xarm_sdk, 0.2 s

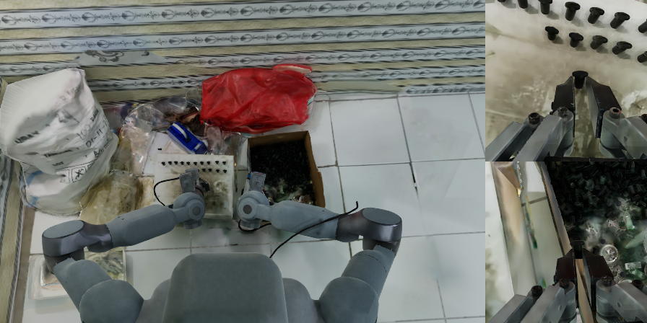R 430 -72 153, 42 -7 -91, -17 -98 -1, 8. L 471 137 130, 54 0 -84, 17 -98 11, 12. Camera 49 -18 1552, 33 0 -94, 0 -100 0
right.set_servo_cartesian([430.4, -72.1, 153.1, -179.4, -25.1, -10.3])
right.set_gripper_position(69)
left.set_servo_cartesian([471.2, 136.8, 129.6, 172.4, -32.2, 14.0])
left.set_gripper_position(100)

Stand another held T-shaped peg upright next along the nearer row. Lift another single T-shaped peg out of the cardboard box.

right.set_servo_cartesian([423.1, -36.1, 156.5, -179.4, -25.1, -0.8])
right.set_gripper_position(25)
left.set_servo_cartesian([474.7, 152.1, 127.8, 172.1, -40.4, 11.7])
left.set_gripper_position(0)
